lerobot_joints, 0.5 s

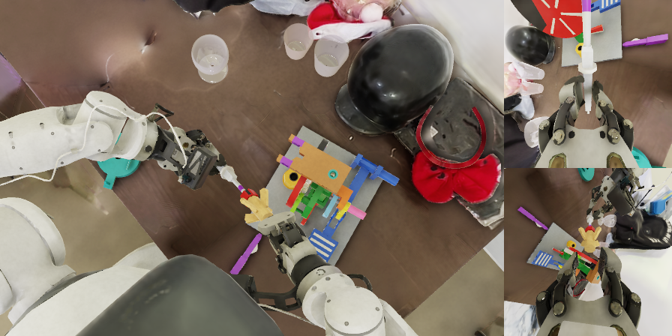R joints 37 -43 -30 -136 -62 -25 12, 279 21 285, 13 70 -70, 39 61 69, 37. L joints 114 -34 -92 -126 83 -37 -7, 308 192 131, 43 -66 -61, -90 -23 -38, 14. Camera 203 -3 1264, 13 12 -98, 69 -72 0
{"right_j1.pos": 37.4, "right_j2.pos": -43.1, "right_j3.pos": -30.3, "right_j4.pos": -135.7, "right_j5.pos": -61.9, "right_j6.pos": -24.8, "right_j7.pos": 12.4, "right_grip.pos": 31, "left_j1.pos": 114.3, "left_j2.pos": -34.2, "left_j3.pos": -91.6, "left_j4.pos": -125.7, "left_j5.pos": 82.5, "left_j6.pos": -37.3, "left_j7.pos": -7.5, "left_grip.pos": 11}

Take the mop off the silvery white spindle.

{"right_j1.pos": 36.6, "right_j2.pos": -44.4, "right_j3.pos": -30.2, "right_j4.pos": -134.5, "right_j5.pos": -62.8, "right_j6.pos": -24.2, "right_j7.pos": 11.4, "right_grip.pos": 32, "left_j1.pos": 114.4, "left_j2.pos": -32.8, "left_j3.pos": -91.3, "left_j4.pos": -125.9, "left_j5.pos": 81.6, "left_j6.pos": -36.5, "left_j7.pos": -7.6, "left_grip.pos": 0}
